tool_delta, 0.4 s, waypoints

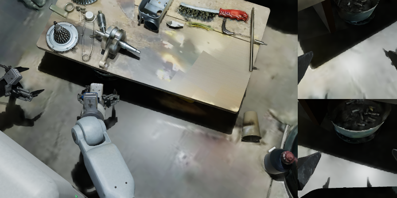R -179 1326 410, 1 73 68, 100 1 -3, 101. L -409 1281 434, 59 67 45, 61 0 -79, 101. Camera 1476, 0 96 27, 100 0 0

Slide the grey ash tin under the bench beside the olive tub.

done
